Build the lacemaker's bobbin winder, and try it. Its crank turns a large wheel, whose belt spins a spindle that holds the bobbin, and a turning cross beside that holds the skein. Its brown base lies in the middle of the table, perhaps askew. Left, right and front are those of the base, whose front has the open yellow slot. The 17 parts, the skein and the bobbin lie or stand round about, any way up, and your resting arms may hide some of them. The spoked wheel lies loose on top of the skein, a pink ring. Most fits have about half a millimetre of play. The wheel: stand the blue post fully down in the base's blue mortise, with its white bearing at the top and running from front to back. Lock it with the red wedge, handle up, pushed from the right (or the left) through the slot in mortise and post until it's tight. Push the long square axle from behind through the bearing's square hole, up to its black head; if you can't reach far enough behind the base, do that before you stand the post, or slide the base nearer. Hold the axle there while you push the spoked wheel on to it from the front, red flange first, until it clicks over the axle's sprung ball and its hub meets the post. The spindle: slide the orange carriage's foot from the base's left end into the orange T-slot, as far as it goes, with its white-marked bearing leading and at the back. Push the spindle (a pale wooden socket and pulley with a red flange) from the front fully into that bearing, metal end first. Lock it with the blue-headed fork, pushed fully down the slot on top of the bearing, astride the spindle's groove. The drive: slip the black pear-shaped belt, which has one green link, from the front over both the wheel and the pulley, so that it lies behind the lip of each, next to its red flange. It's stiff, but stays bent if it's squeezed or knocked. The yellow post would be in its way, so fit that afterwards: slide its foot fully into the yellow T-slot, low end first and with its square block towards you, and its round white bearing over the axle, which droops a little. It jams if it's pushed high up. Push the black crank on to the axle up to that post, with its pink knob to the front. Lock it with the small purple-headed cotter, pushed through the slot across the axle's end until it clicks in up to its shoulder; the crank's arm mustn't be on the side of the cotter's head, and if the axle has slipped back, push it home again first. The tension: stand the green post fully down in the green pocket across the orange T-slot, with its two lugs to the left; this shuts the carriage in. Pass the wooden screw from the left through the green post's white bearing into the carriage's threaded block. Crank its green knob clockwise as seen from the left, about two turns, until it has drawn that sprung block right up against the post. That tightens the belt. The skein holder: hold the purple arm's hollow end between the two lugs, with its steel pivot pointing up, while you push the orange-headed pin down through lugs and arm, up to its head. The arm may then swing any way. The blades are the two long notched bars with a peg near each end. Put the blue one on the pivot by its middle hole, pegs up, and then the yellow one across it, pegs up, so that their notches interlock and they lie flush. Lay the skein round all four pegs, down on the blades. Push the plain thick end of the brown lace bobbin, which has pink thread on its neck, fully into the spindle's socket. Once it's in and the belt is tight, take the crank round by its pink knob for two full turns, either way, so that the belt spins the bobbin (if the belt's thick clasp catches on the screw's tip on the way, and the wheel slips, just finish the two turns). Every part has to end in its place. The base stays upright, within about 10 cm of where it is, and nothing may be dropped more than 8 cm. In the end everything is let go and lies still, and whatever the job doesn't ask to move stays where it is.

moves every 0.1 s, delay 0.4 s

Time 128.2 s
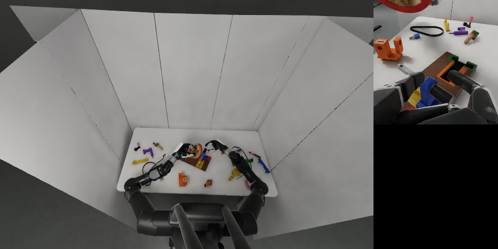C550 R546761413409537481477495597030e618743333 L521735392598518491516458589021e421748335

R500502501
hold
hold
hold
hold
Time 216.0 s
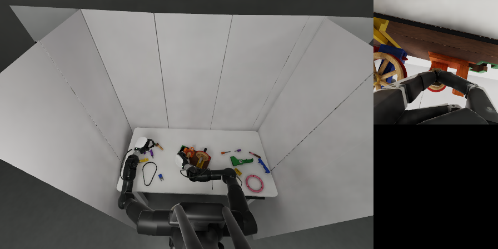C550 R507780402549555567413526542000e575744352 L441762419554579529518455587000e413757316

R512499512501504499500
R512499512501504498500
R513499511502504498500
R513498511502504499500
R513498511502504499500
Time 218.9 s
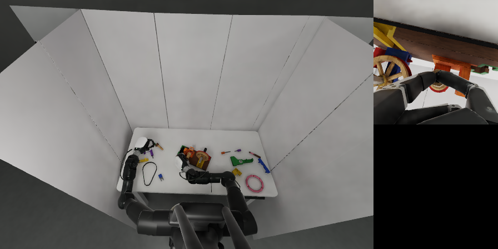C550 R507780399551554567414527545000e574749349 L441762419554579529518455587000e413757316

R500500502
R501499504
R503498507
R505498510
R506498511501501499500
R507498511
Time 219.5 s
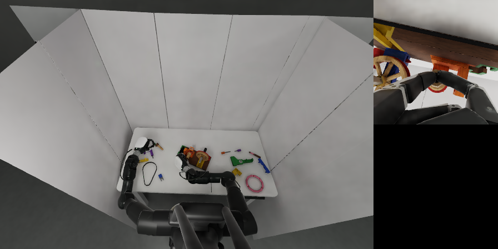C550 R506781399551554567414526544000e574749349 L441762419554579529518455587000e413757316

R505499507
R507498508501502499500
R509498510502503499500
R510498512502503499500
R512498513502504499500
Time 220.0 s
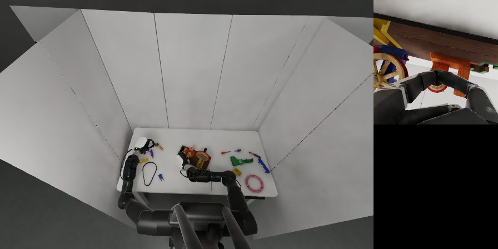C550 R507780402550554567414526543000e575748349 L441762419554579529518455587000e413757316

R514498514502504498500
R514498513502505498500
R514498513502505498500e503502499
R514497513502505498500
R514497513502505499500
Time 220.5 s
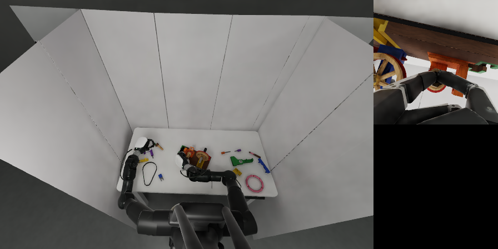C550 R507780402549555568413526542000e575747350 L441762419554579529518455587000e413757316

R513498512502505499500
R513498512502504499500
R513498512502504499500
R513498512502505498500
R513498512502505498500
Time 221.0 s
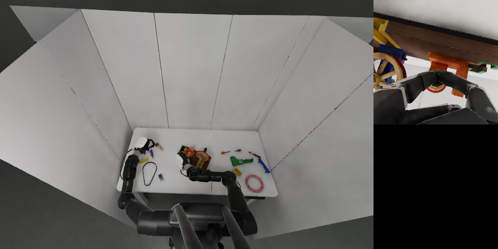C550 R507780402549555567413526542000e575748349 L441762419554579529518455587000e413757316

R513498512502505498500
R513497512502505498500
R513497512502505498500
R513498512502504498500
R508498504502503499500
R503499497502503499500
R501499495
R495501490499500501500
R493501488
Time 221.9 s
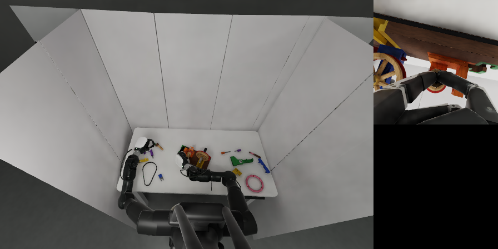C550 R507780402549555567413526542000e575748349 L441762419554579529518455587000e413757316

R493501488
R493501490
R495501492
R496501493
R497500497e499506495
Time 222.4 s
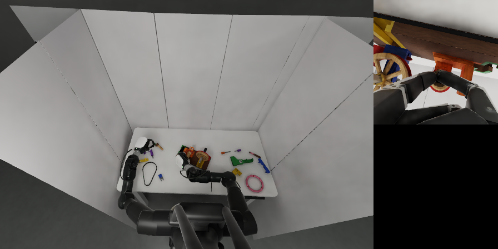C550 R508780401552553566415527545000e575749348 L441762419554579529518455587000e413757316

R498500500e500506496
R501501503
R503501504
R503500503
hold
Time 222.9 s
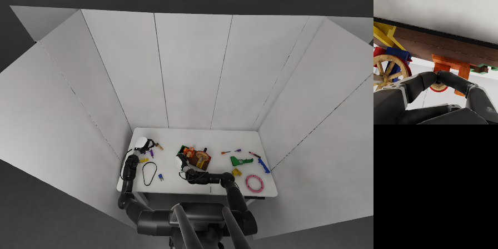C550 R506780399552553567415527545000e573751347 L441762419554579529518455587000e413757316

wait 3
R501500501
R501500503
R503500506
R505500508
R506499510
R506499510501501499500
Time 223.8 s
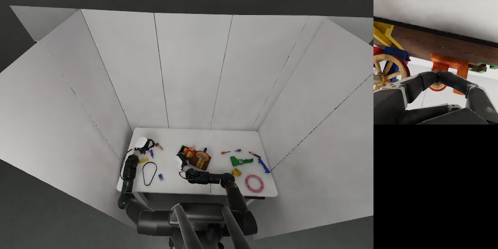C550 R506780399551554567414526544000e574751347 L441762419554579529518455587000e413757316

R506498509
R505498508501501499500
R504498506
R505498506
R505498506501502500500e501503498
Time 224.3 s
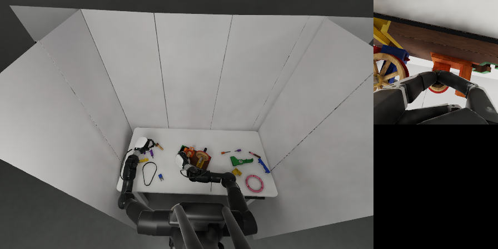C550 R508780403552554567415526545000e575750348 L441762419554579529518455587000e413757316

R506498507e501503498
R506499507
R507499508
R508499507501503499500
R508499507501503499500
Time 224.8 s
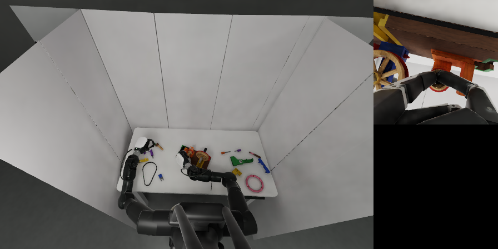C550 R509780404552554567415526545000e576750348 L441762419554579529518455587000e413757316

R508499507501503499500
R508499507501503499500
R508499507501503499500
R508499507501503499500
R508499507501503499500
R508499507501503499500
R508499507502503499500
R508499507501503499500
R508499507501503499500
R508499507501503499500
R508499507501503499500
R501499498501502499500
R494500489500500500500
R489501482
R486502479499498501500
R484503481498494502540
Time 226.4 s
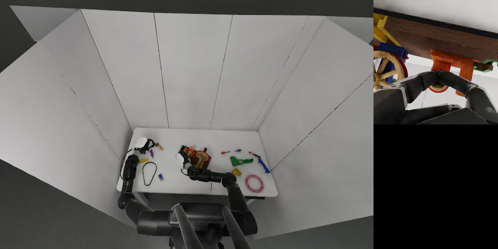C550 R509780404552554567415526545000e576751347 L441762419554579529518455587000e413757316

R485502486498492502540
R476502482497485503525
R464503475497479505508
R457503470496474506505e502499501
R454504468495472507500
